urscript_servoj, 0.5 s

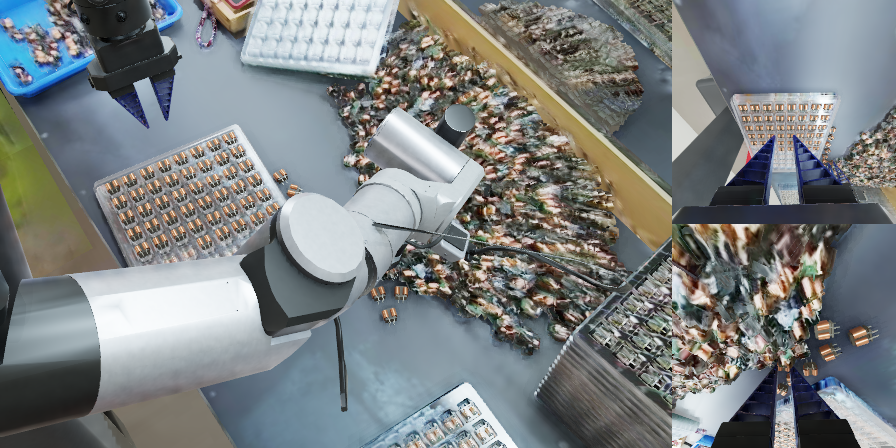R joints -69 -17 56 -30 -77 65 -17, 451 -77 18, 1 18 -98, -79 -60 -12, 18. L joints -27 69 -33 -116 75 77 -38, 288 236 127, -2 -17 -98, 100 -10 0, 28. Camera 115 -467 914, 30 44 -85, 82 -57 0
servoj([-1.1976, -0.2934, 0.9766, -0.5196, -1.3392, 1.1333, -0.3047]) # right
rq_move(209) # right
servoj([-0.4764, 1.2087, -0.5733, -2.0270, 1.3161, 1.3513, -0.6673]) # left
rq_move(187) # left

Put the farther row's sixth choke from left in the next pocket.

servoj([-1.1271, -0.5088, 1.0120, -1.1316, -1.2454, 1.2473, 0.2196]) # right
rq_move(243) # right
rq_move(188) # left
